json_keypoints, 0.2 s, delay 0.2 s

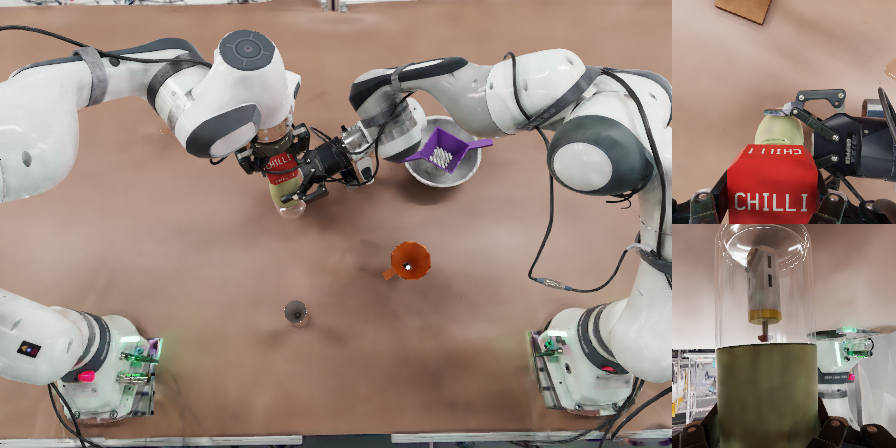R 333 140 136, -38 89 -23, -92 -39 0, 68. L 330 122 248, 5 2 -100, 42 -91 0, 62. Camera -82 9 1055, 33 0 -94, -1 -100 -1
{"right": {"points": [379.2, 32.5, 163.4, 373.8, 157.2, 135.9, 292.5, 122.4, 135.9]}, "left": {"points": [324.6, 120.1, 367.7, 347.7, 85.2, 248.0, 313.1, 159.5, 247.7]}}

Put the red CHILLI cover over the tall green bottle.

{"right": {"points": [379.5, 32.4, 163.5, 355.6, 149.3, 136.1, 311.2, 130.2, 136.1]}, "left": {"points": [337.9, 126.6, 369.0, 352.5, 110.3, 249.2, 334.9, 147.9, 249.1]}}
